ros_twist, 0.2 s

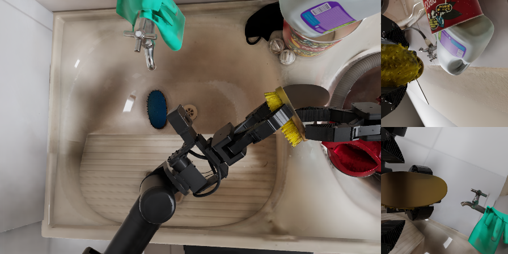R 369 -97 174, -5 100 8, 41 10 -91, 88. L 399 -66 192, 53 -80 27, -45 0 90, 56. Camera 294 5 857, 10 16 -98, 1 -99 -16

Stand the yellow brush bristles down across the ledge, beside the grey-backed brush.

right_twist: {linear: {x: -0.002, y: 0.042, z: 0.006}, angular: {x: -0.06, y: 0.05, z: 0.00}}
right_gripper: {position: 0.088}
left_twist: {linear: {x: 0.000, y: 0.000, z: 0.000}, angular: {x: 0.00, y: 0.00, z: 0.00}}
left_gripper: {position: 0.036}
